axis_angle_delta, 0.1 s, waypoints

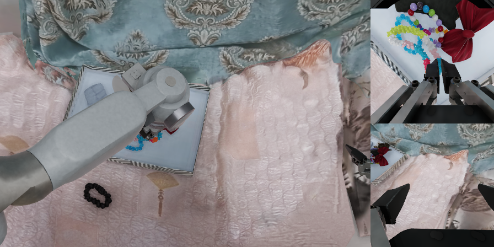R 413 -326 260, 77 22 -59, 28 -96 1, 98. L 557 71 68, 20 7 -98, 55 -84 6, 8. Camera 120 58 1055, 41 -5 -91, -13 -99 0

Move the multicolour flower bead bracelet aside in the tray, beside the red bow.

left position: -1.1 -1.6 -0.3; rotation: 0.28 0.92 -0.28 0.3; gripper: 0.0
